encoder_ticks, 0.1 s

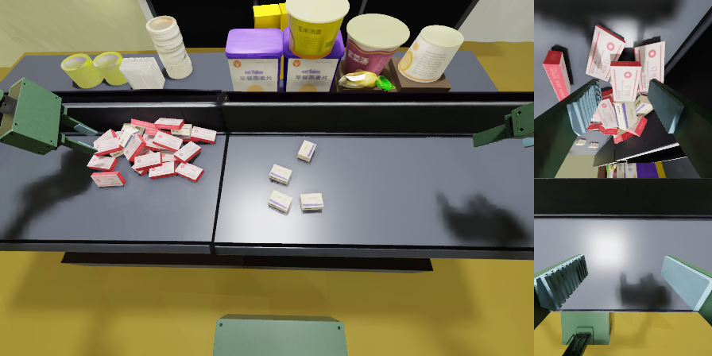R joints 165 -59 -110 -91 49 132 25, 624 -408 191, 37 0 -93, -1 -100 0, 86. L joints -143 -53 118 -74 -64 100 -126, 707 522 73, 15 -30 -94, 94 34 4, 55. Torso joints 572. Base. Head 14 41. Camera 365 32 520, 46 3 -89, 2 -100 -2
3928,1381,797,1007,2609,3546,2327,86,418,1444,3387,1209,1319,3186,614,55,572,0,0,2048,2208,2513

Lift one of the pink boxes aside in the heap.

3928,1381,797,1007,2609,3546,2327,86,421,1443,3387,1210,1320,3182,614,54,572,0,0,2048,2206,2512
